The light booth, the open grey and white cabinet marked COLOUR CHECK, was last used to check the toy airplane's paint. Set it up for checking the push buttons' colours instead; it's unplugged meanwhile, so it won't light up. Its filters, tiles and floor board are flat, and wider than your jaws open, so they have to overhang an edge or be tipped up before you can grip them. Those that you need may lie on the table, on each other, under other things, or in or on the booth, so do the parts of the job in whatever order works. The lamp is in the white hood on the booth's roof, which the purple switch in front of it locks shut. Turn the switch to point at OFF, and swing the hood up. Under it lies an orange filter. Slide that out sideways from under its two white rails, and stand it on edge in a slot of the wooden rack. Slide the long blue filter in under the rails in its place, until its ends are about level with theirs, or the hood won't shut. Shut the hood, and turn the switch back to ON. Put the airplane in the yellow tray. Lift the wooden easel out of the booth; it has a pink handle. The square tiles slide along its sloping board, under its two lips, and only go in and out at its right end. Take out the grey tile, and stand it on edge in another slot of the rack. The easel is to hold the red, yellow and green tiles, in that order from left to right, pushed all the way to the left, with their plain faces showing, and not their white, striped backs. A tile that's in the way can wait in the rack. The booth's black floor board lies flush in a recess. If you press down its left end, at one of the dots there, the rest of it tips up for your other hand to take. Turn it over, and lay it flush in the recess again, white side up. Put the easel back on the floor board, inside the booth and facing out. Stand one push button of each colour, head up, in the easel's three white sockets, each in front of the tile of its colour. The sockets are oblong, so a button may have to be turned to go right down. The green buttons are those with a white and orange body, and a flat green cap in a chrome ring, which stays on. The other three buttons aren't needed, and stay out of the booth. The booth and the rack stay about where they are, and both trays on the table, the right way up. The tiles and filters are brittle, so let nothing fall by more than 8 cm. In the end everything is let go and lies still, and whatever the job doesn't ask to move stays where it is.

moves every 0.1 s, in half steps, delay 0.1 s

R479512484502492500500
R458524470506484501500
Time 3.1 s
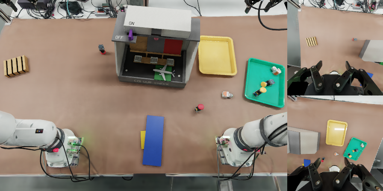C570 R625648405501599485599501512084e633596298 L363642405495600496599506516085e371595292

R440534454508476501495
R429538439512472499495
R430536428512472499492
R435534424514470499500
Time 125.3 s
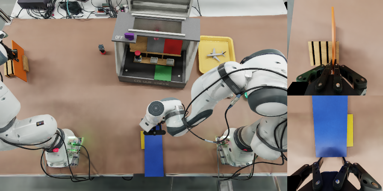C570 R510763296498600500400498495069e590612302 L274742403500600501594500534005e346620327

R499508472498496496500
R498508474498496496500
R498508476
R500508478498496496500
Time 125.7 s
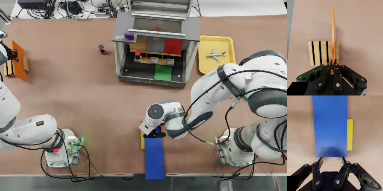C570 R509763293498600500400498493069e590612301 L274742403500600501594500534005e346620327

R498508478
R498510476498496496500
R500510480
R499510484
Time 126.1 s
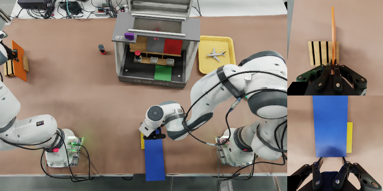C570 R509763291498600500400498491069e589612300 L274742403500600501594500534005e346620327

R501510486
R501510490
R501510490
R501510490
R501510490
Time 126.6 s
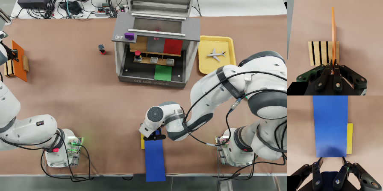C570 R509763291499600500400499491069e589612300 L274742403500600501594500534005e346620327

R499510492
R497510494
R496508498
R496506500
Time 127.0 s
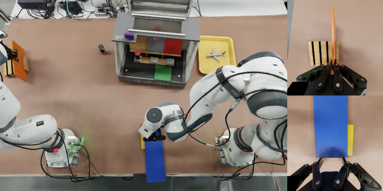C570 R509764289500600499400500491069e588613301 L274742403500600501594500534005e346620327

R496500504
R498496504
R499494506
R502494504
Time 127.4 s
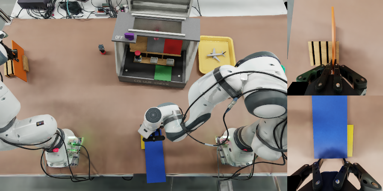C570 R509765289500600499400500491069e588614301 L274742403500600501594500534005e346620327

R502496504
R502496504
R502496504
R502496504
R502496502
R502496500
R502496500
